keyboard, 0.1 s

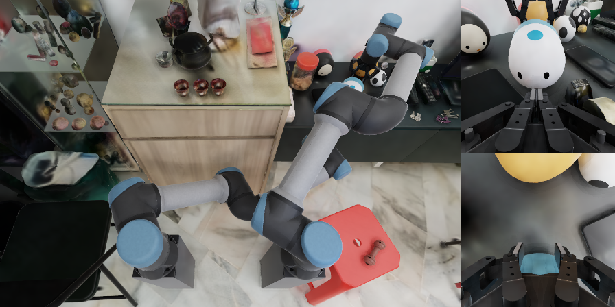R 633 893 954, -4 100 -6, 84 0 -54, 41. L 535 915 799, 48 48 74, 84 0 -54, 1. Camera 1104, 2 86 51, 100 -2 0

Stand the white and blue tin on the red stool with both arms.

L> w1 x1
